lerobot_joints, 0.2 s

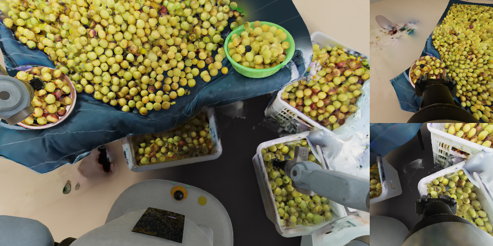R joints 20 38 -122 85 121 1 10, 360 -393 247, 24 6 -97, 5 -100 -5, 26. L joints 10 8 34 -122 -139 3 -69, 371 526 594, 34 42 -84, 74 -67 -3, 40. Camera 175 -23 1357, 24 5 -97, 21 -98 0
{"right_j1.pos": 19.9, "right_j2.pos": 37.8, "right_j3.pos": -121.7, "right_j4.pos": 85.0, "right_j5.pos": 120.6, "right_j6.pos": 0.6, "right_j7.pos": 10.3, "right_grip.pos": 25, "left_j1.pos": 10.0, "left_j2.pos": 7.7, "left_j3.pos": 34.2, "left_j4.pos": -122.1, "left_j5.pos": -139.4, "left_j6.pos": 3.2, "left_j7.pos": -69.0, "left_grip.pos": 39}

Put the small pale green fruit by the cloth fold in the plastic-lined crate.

{"right_j1.pos": 17.5, "right_j2.pos": 36.8, "right_j3.pos": -122.6, "right_j4.pos": 84.0, "right_j5.pos": 121.8, "right_j6.pos": 1.6, "right_j7.pos": 11.3, "right_grip.pos": 21, "left_j1.pos": 10.0, "left_j2.pos": 7.7, "left_j3.pos": 34.2, "left_j4.pos": -122.1, "left_j5.pos": -139.4, "left_j6.pos": 3.2, "left_j7.pos": -69.0, "left_grip.pos": 40}
